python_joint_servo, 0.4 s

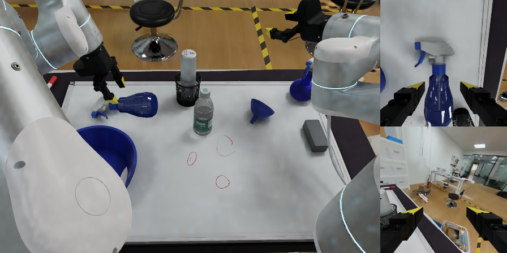R joints -84 68 -25 106 -7 97 -15, 944 -261 274, 76 55 -35, 63 -76 17, 87. L joints 135 44 33 95 3 54 -150, 823 251 86, -4 -31 -95, 99 -17 1, 73. Camera 69 33 813, 64 -2 -76, -2 -100 2
right.servo_j([-1.464, 1.186, -0.434, 1.857, -0.114, 1.686, -0.260])
right.gripper.move(0.087)
left.servo_j([2.361, 0.774, 0.574, 1.664, 0.058, 0.948, -2.620])
left.gripper.move(0.073)

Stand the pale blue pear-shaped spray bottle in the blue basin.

left.servo_j([2.329, 0.682, 0.623, 1.671, 0.006, 1.034, -2.589])
left.gripper.move(0.074)
